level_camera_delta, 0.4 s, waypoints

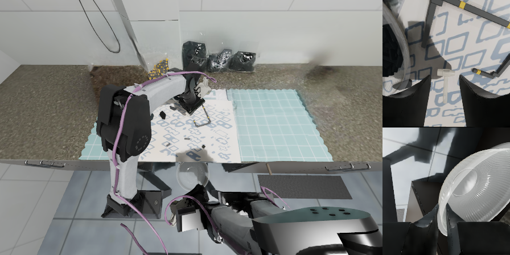R 28 630 -12, -31 88 37, -31 -46 83, 9. L -15 517 364, 21 95 24, 63 6 -78, 46. Camera 561, -1 89 45, 100 1 0

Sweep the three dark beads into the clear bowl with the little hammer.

R500500501501501500491 L495513498497501502499
